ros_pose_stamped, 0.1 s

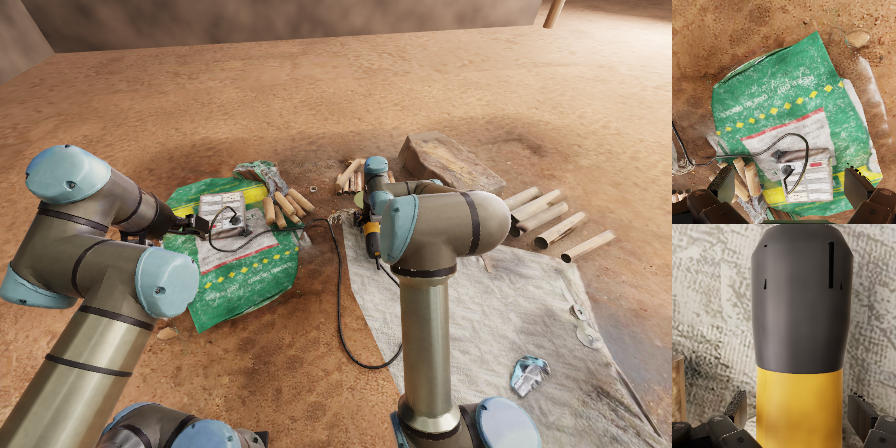R 695 -139 28, -1 0 -100, -1 100 0, 81. L 376 346 418, 46 2 -89, 0 100 3, 87. Camera -84 19 906, 69 -2 -73, -6 -100 -4
right_pose: {position: {x: 0.6950, y: -0.1394, z: 0.0279}, orientation: {x: 0.004, y: -1.000, z: -0.001, w: 0.003}}
right_gripper: {position: 0.0812}
left_pose: {position: {x: 0.3759, y: 0.3458, z: 0.4181}, orientation: {x: 0.003, y: 0.972, z: 0.013, w: 0.236}}
left_gripper: {position: 0.0874}

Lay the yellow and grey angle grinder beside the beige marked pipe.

right_pose: {position: {x: 0.6949, y: -0.1395, z: 0.0452}, orientation: {x: 0.004, y: -1.000, z: -0.001, w: 0.003}}
right_gripper: {position: 0.0871}
left_gripper: {position: 0.0875}
